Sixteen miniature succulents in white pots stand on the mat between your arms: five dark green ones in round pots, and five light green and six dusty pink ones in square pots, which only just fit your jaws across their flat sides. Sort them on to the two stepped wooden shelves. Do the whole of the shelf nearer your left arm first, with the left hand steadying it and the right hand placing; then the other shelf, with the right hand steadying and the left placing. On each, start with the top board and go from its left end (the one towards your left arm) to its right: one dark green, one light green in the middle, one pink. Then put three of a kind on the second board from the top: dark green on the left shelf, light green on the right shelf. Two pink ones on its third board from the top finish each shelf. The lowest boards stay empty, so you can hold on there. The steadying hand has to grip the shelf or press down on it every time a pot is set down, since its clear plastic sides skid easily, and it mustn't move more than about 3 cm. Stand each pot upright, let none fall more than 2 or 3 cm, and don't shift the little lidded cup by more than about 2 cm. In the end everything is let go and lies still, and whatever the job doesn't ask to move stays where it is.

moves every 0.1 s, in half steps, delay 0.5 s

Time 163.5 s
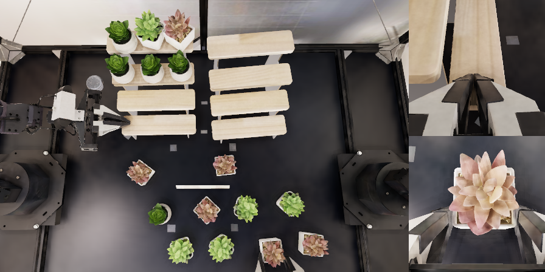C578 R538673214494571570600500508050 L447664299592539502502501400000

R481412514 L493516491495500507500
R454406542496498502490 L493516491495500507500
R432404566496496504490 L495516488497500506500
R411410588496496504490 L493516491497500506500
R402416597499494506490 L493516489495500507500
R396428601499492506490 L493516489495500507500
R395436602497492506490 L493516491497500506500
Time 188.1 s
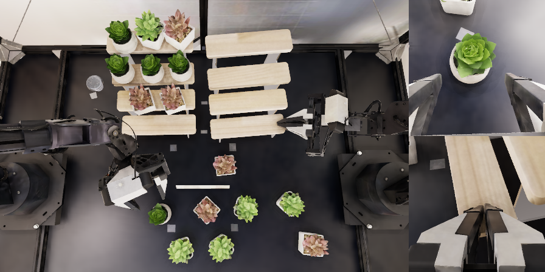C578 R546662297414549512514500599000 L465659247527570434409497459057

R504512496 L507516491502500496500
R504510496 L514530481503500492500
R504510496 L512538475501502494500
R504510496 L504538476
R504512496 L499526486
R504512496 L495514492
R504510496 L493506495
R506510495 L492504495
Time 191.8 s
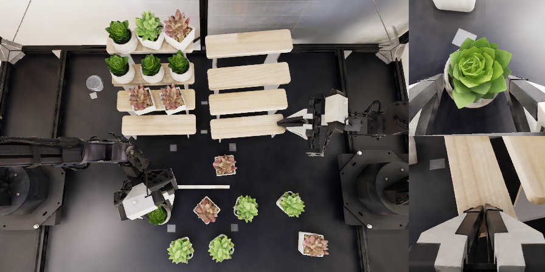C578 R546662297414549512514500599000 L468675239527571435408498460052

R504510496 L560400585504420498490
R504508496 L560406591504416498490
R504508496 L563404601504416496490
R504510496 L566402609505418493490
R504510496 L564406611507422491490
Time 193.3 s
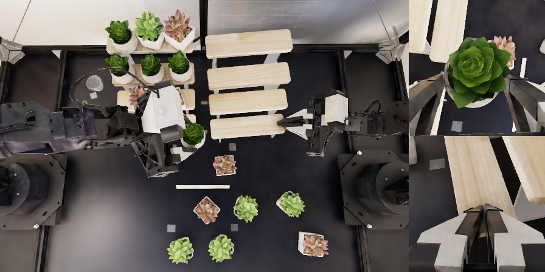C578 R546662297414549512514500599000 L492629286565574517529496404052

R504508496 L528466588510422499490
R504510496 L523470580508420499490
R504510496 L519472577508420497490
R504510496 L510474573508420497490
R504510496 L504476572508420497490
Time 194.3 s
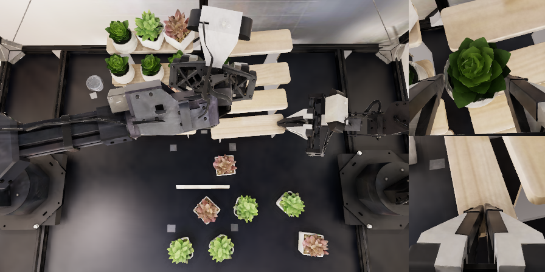C578 R546662297414549512514500599000 L503624320502574567600503494052

R504510496 L493470517507492493490
R504510496 L497470512507496493490
R504510496 L497470512508498495490
R504510496 L495470512508498495490
R504508496 L497472512508498495490
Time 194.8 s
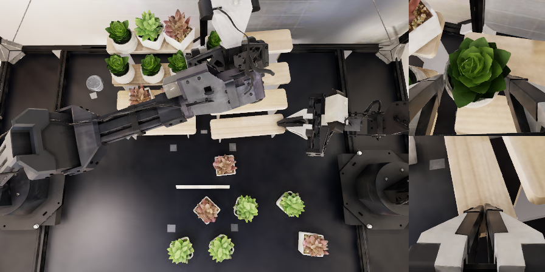C578 R546662297414549512514500599000 L502626328479573566597504526052

R504508496 L497476510506498495490
R504508496 L497478508
R504510496 L496488504
R504510496 L498490502
R504510496 L500492500
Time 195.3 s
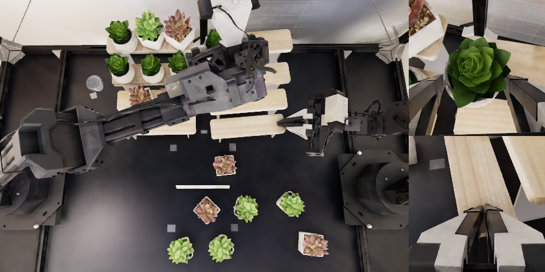C578 R546662297414549512514500599000 L502625329479571567596504526052

R504510496 L498492500
R504510496 L498492500
R504512496 L498492500
R504512496
R504512496
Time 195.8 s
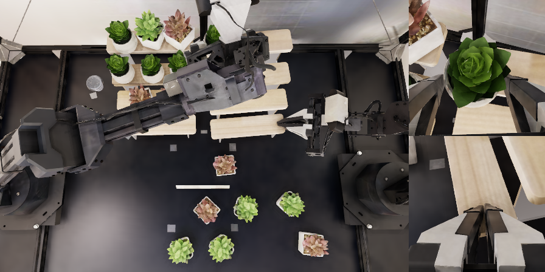C578 R546662297414550512514500599000 L502623330480571568596502527052

R504510496
R504510496 L499506514
R504510496 L501512530
R504510496 L501520538
R504510496 L503534538
R504510496 L504542528
R504510496 L507546515
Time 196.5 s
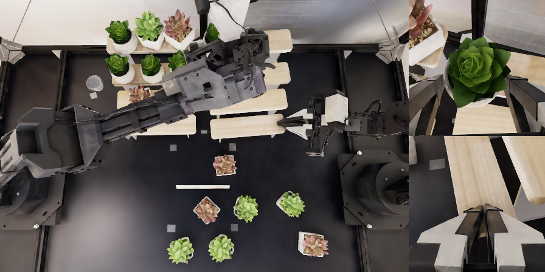C578 R546662297414549512514500599000 L501622330480571568596501527052

R504510496 L508546505
R504510496 L506544501
R504510496 L506534497
R504510496 L504526498
R504510496 L504520498
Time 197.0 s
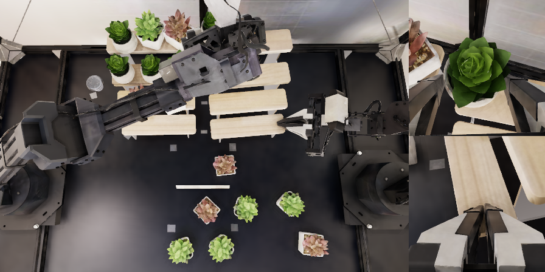C578 R546662297414549512514500599000 L500623338481570569596499528052

R504510496 L504514498
R504510496 L504514498
R504510496 L502516498
R504510496 L504514498
R504510496 L502514498
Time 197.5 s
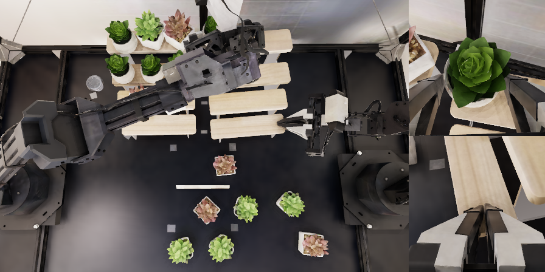C578 R546662297414549512514500599000 L501627338480570568596500527052

R504510496 L502510498
R504510496 L500510500
R504510496 L502510498
R504510496 L500508500
R504510496 L502510498
R504510496 L502510498498500500514
R504510496 L502508498498500500508
R504510496 L502508498498500500506
R504510496
R504510496 L498492502
R504510496 L498492500
R504510496 L503482494
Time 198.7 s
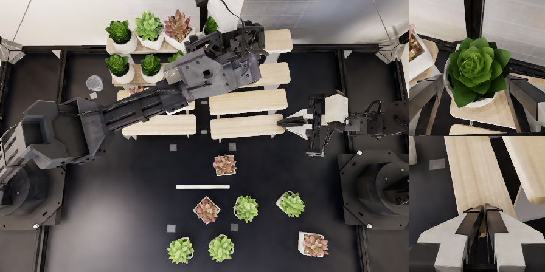C578 R546662297414549512514500599000 L501629337480571568596501527057

R504510496 L507470485
R504510496 L505456467
R504510496 L505452443
R504508496 L511460425504502502500
R504508496 L517466414
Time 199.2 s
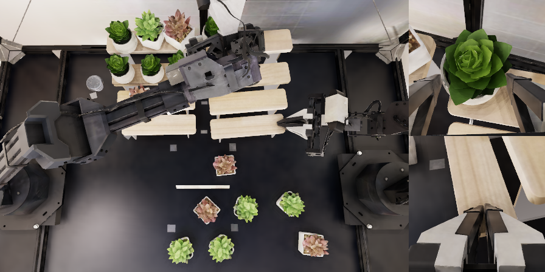C578 R546662297414549512514500599000 L501629337480571567596501527057

R504510496 L517480400508506499500
R504510496 L512494390510508497500
R504510496 L499510372514518499500
R504510496 L484522361516526501500
R504510496 L471532354518538502500
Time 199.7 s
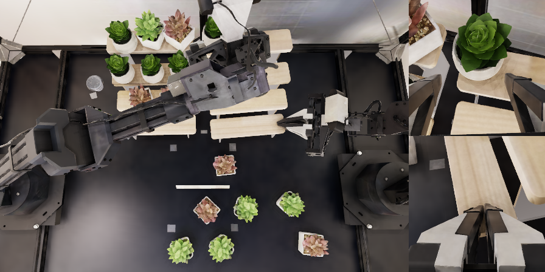C578 R546662297414549512514500599000 L503624327478570568596503528057

R504512496 L463536355520546502500
R504512496 L457540359520554500500
R504512496 L454542362520558500500
R504512496 L452544364518560498500
R504512496 L452546362518562496500
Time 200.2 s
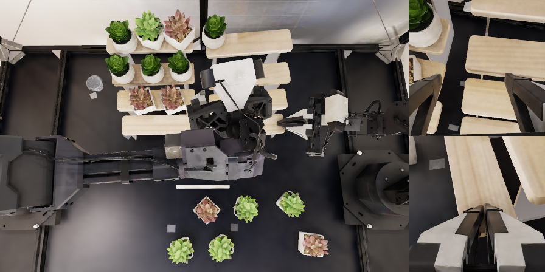C578 R546662297414549512514500599000 L502629300487562577599501516057

R504510496 L450546362518566494500
R504510496 L448548362518568494500
R504510496 L446548362516570495500
R504510496 L444552364516572495500
R504508496 L442552365514572495500
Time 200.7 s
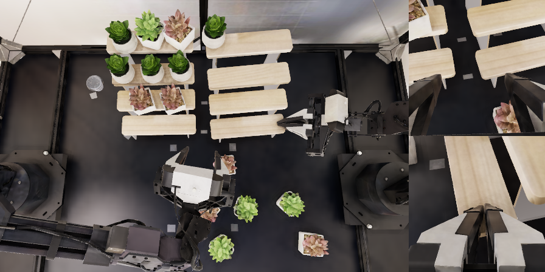C578 R546662297414549512514500599000 L492639270522551583597500474057

R504508496 L442552363512574495500
R504508496 L445546376510568495500
R504510496 L448542390508564495500
R504510496 L459536423508548497500
R504510496 L467532445508536499500
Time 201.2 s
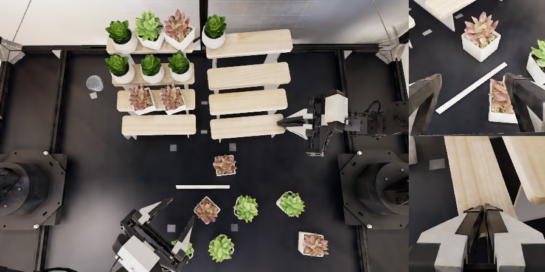C578 R546662297414549512514500599000 L481650239566540564570499429057

R504510496 L480524476508518501500
R504510496 L488520495506506501500
R504512496 L492516503506502501500
R504512496 L493516507506500503500
R504512496 L493514507506500503500
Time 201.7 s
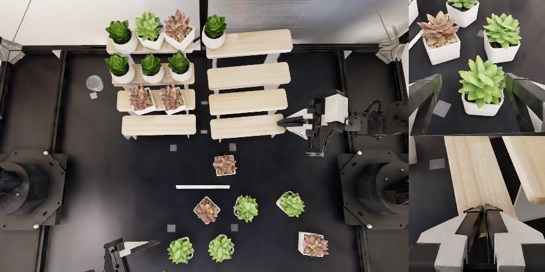C578 R546662297414550512514500599000 L472656217589535531534498406057

R504510496 L493514507506500501500
R504510496 L494510505
R504510496 L496506504
R504508496
R504510496
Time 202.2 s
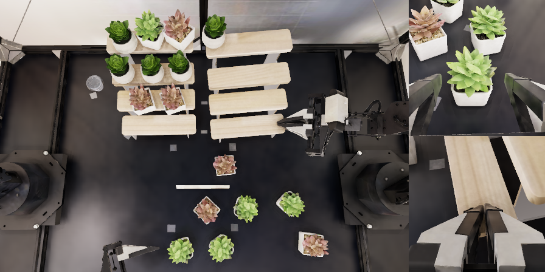C578 R546662297414549512514500599000 L472657215589535528530498405057

R504510496
R504510496
R504510496 L514518501
R504510496 L526538502
R504510496 L533544505
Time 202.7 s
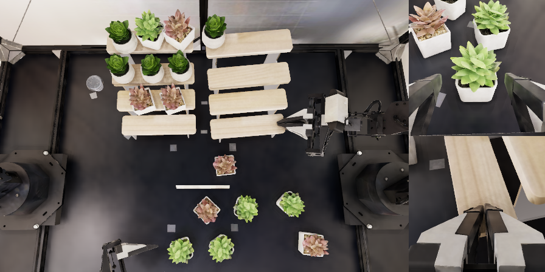C578 R546662297414549512514500599000 L471658216589534529530501405057

R504510496 L537540507
R504510496 L524522502
R504510496 L514508501
R504512496 L510500497
R504512496 L508498497
R504510496 L508498497
R504510496 L508496499
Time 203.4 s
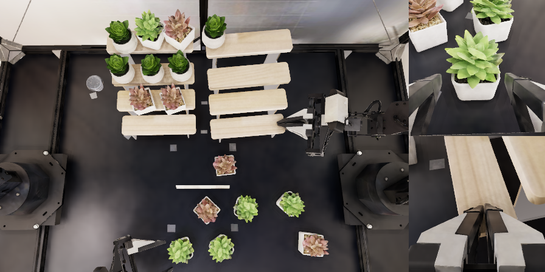C578 R546662297414549512514500599000 L475667217589535529530502405057

R504510496 L506498499
R504510496 L504498500
R504510496
R504510496
R504510496 L510516503498498500500
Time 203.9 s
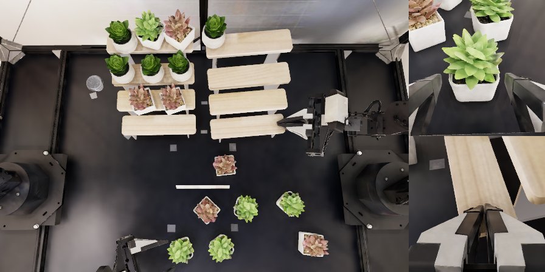C578 R546662297414549512514500599000 L476667217589534528530501405057

R504510496 L523532508
R504510496 L525538510
R504510496 L523534508
R504510496 L512520503
R504510496 L506510501
R504508496
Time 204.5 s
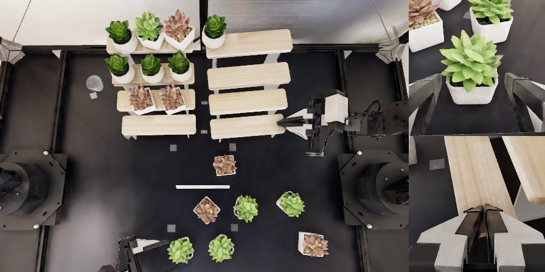C578 R546662297414549512514500599000 L478669217589535529531500405057

R504508496
R504510496
R504510496
R504510496
R504510496
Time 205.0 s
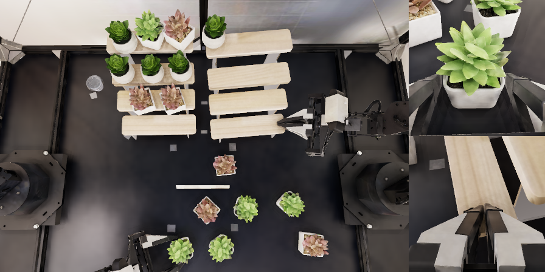C578 R546662297414549512514500599000 L481673218589535529531500405057

R504512496 L500500500500498498472
R504512496 L500500498500500498472
R504512496 L498500500500500500481
R504512496 L498500498500500500481
R504510496 L500500500500500500481
R504510496 L498476500
R504510496 L498454500
R504508496 L503428512500496500490
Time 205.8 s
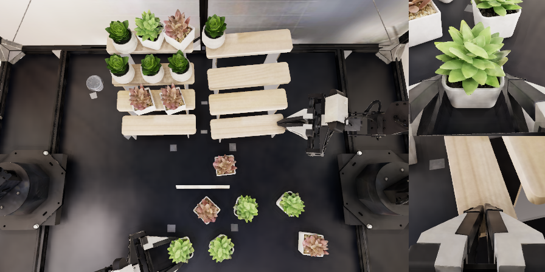C578 R546662297414549512514500599000 L481673218589535529531500405049

R504508496 L506416526500492500490
R504508496 L518406563500482500490
R504510496 L529400598500470500490
R504510496 L537406625498462500490
R504510496 L544414631498460498490
R504512496 L548418630496458496490
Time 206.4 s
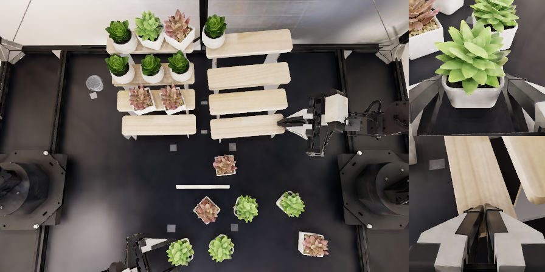C578 R546662297414549512514500599000 L481665219588535531533500406049

R504512496 L548420630498458496490
R504512496 L548428630498460496490
R504510496 L548432632498460496490
R504510496 L550432634498460496490
R504510496 L550432636500460496490
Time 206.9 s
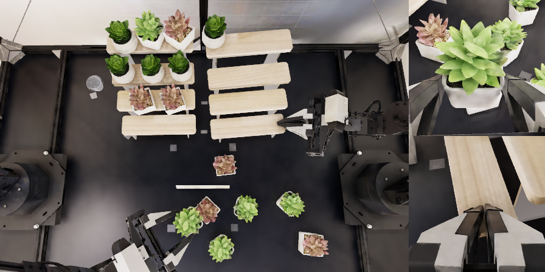C578 R546662297414549512514500599000 L488647244577536553556502417049

R504510496 L550436634500460496490
R504508496 L550440636500460496490
R504510496 L550440638500460496490
R504510496 L550440638500460496490
R504510496 L552442640502458496490
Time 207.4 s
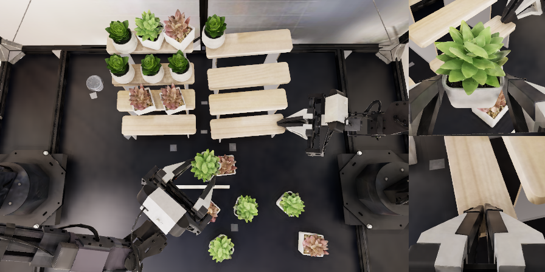C578 R546662297414549512514500599000 L498635272557536574579501439049

R504510496 L552446640502456498490
R504512496 L550454638502458496490
R504512496 L548460634502458496490
R504512496 L536468615501466494490
R504512496 L526476594501472494490
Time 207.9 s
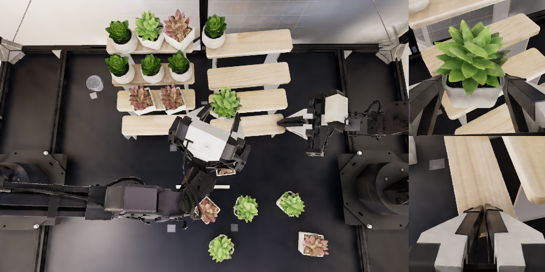C578 R546662297414549512514500599000 L509625302531536588594501466049

R504510496 L518480563501482494490
R504510496 L512478541501490494490
R504508496 L508474519503496494490
R504508496 L505472510
R504508496 L502470504
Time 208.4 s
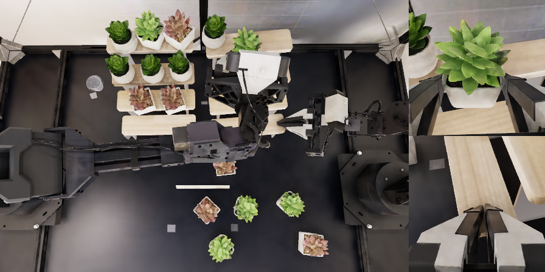C578 R546662297414549512514500599000 L518622329503536593600502495049

R504510496 L502470502
R504510496 L502470502
R504510496 L502470502
R504512496 L502472502
R504512496 L500476502
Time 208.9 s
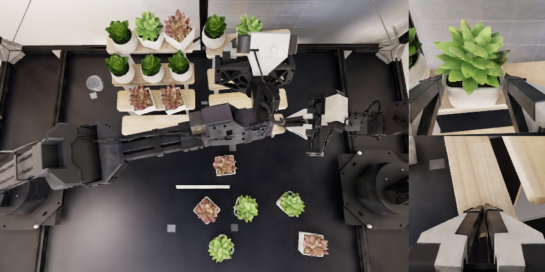C578 R546662297414549512514500599000 L519624333499537593600502501049

R504512496 L500482500
R504510496 L500488500
R504510496 L500488500
R504510496 L500488500
R504510496 L498490500
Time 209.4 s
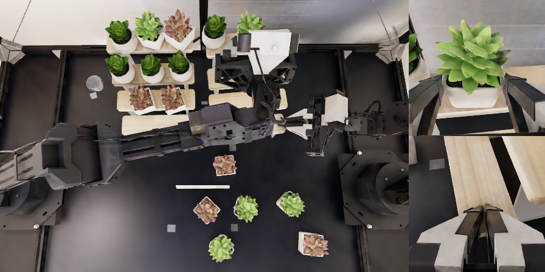C578 R546662297414549512514500599000 L520622334499535594600501500049

R504510496 L498494500
R504510496
R504510496 L500504500
R504510496 L500506500
R504510496 L500504500
R504510496
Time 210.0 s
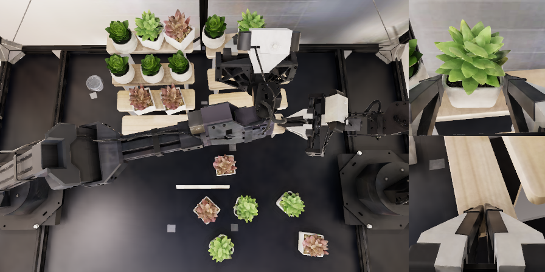C578 R546662297414549512514500599000 L520620334500535594600500500049

R504510496 L500504500
R504510496 L500504500
R504510496 L500504500
R504510496
R504510496
R504510496
R504510496 L499510510
R504510496 L498516520
R504510496 L494526529
R504510496 L495532531
R504510496 L496532524
R504510496 L497532516
R504510496 L501530508
R504510496 L500526504
R504510496 L500518504
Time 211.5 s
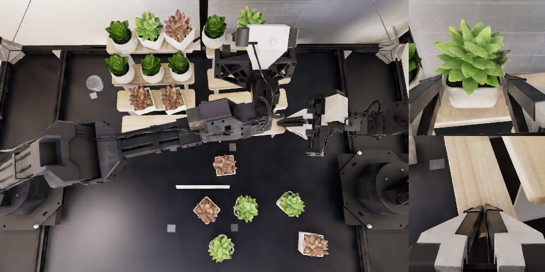C578 R546662297414549512514500599000 L519622337500535594600500500049

R504510496 L500516504
R504510496 L498512504
R504510496 L498512504
R504510496 L498512504
R504510496 L500510502
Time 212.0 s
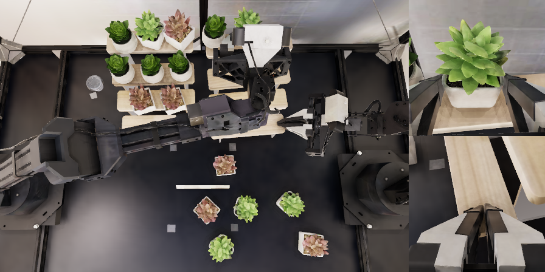C578 R546662297414549512514500599000 L519626339500535594600499500049

R504510496 L500508502
R504510496 L500510500
R504510496 L500508500
R504510496 L500508500
R504510496 L500506498
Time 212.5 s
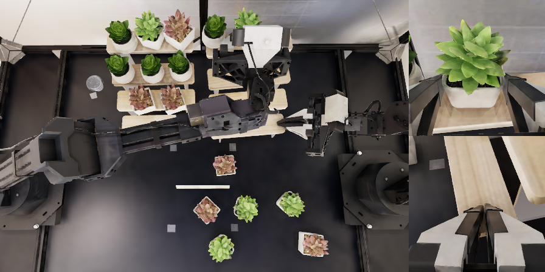C578 R546662297414549512514500599000 L519626339500535594600499500049

R504510496 L500506498
R504510496 L500506498
R504510496 L500506500
R504510496 L500504500
R504510496 L500504500498500502514
R504510496 L500506500496500502510
R504510496 L502506498498500502508
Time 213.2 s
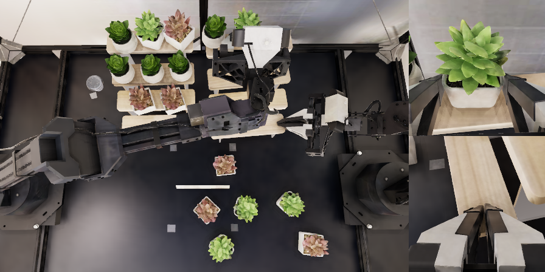C578 R546662297414549512514500599000 L519626339500534594600500500049

R504510496 L500488500
R504510496 L500482502
R504510496 L500484500
R504510496 L506472495
R504510496 L509462491
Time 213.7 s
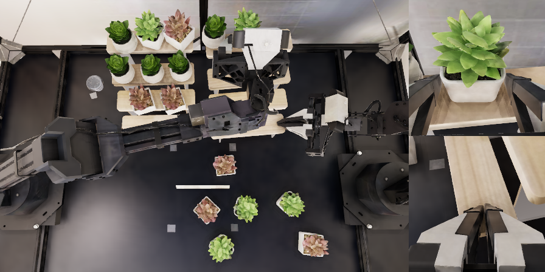C578 R546662297414549512514500599000 L519629339499536593600501500057

R504510496 L508462481
R504510496 L508466473
R504510496 L506464459498506498500
R504510496 L506462449494510499500
R504510496 L505468443478532500500
